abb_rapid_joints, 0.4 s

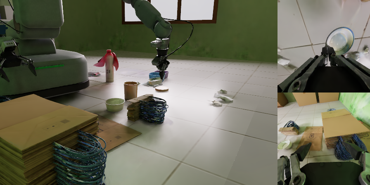R joints -115 73 27 122 13 -14 3, 294 -201 227, 79 14 -59, 15 -99 -3, 101. L joints 27 -23 40 -68 10 7 57, 351 560 112, -5 9 -99, -100 -9 4, 3. Camera 1167 -427 413, -69 66 -29, 69 72 0
T_ROB_R: MoveAbsJ [-114.7,72.9,26.8,122.5,12.7,-14.0,2.5], vmax, fine, tool0;
T_ROB_R: g_MoveTo 101.4;
T_ROB_L: MoveAbsJ [26.6,-22.6,40.1,-68.0,9.7,7.0,56.8], vmax, fine, tool0;
T_ROB_L: g_MoveTo 3.1;

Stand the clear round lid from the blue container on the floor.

T_ROB_L: MoveAbsJ [20.3,-32.9,42.3,-59.0,15.5,-0.8,63.7], vmax, fine, tool0;
T_ROB_L: g_MoveTo 0.0;
